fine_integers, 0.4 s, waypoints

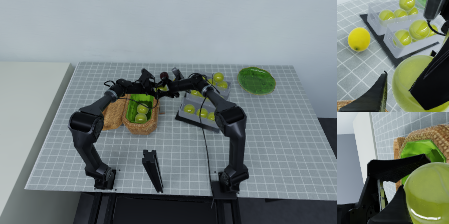R 423 48 189, 17 84 -52, -12 -50 -86, 61. L 419 46 199, 38 -77 -52, -77 -57 28, 91. Camera -166 -21 934, 52 2 -86, 3 -100 -1
42271,4755,18876,-21030,2259,-1046,6108,41932,4592,19937,21125,-8682,9686,9131

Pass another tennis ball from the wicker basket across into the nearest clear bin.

41480,-2708,19710,-22909,2663,-1512,2999,39442,9806,20882,22451,-9433,8675,9064
